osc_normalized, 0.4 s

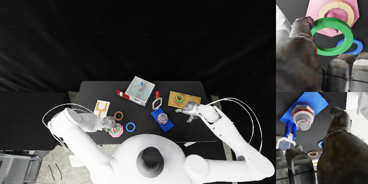R 345 -272 238, 1 0 -100, -74 -67 0, 84, tips -53 -54 197, -49 -151 196, -18 -80 94, 2 -80 88, 23 -81 82. L 294 255 94, 10 3 -99, 37 -93 0, 76, tips -50 60 197, -51 151 197, -17 77 97, 3 78 91, 24 78 85. Camera 8 50 1295, 45 1 -90, 0 -100 -1

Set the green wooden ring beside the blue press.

[0.000, 0.000, 0.000, 0.000, 0.000, 0.000, -0.83, 0.000, 0.000, 0.000, 0.000, 0.000, 0.000, 0.000, 0.000, 0.000, 0.000, 0.000, 0.000, 0.000, 0.000, 0.000, 0.211, -0.191, -0.010, 0.056, -0.031, 0.004, -0.49, 0.000, 0.000, 0.000, 0.000, 0.000, 0.000, 0.000, 0.000, 0.000, 0.000, 0.000, 0.000, 0.000, 0.000, 0.000]
